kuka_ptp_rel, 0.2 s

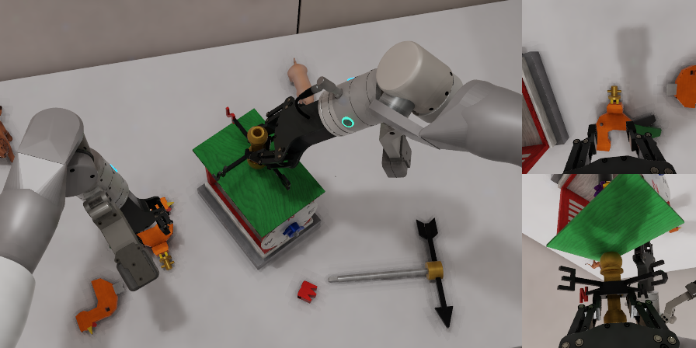R joints 100 25 -120 -65 -99 -19 -39, 568 -21 249, 19 61 -77, -96 29 0, 31. L joints -74 20 96 -37 9 -55 -61, 526 152 76, -11 -24 -96, -30 93 -20, 37. Camera 183 39 1065, 39 -6 -92, -15 -99 0

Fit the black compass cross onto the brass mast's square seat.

R: PTP_REL {A1 -0.06, A2 -0.05, A3 -0.01, A4 0.08, A5 -0.01, A6 0.03, A7 -0.03}
R: GRIP(13.9)
L: GRIP(37.7)
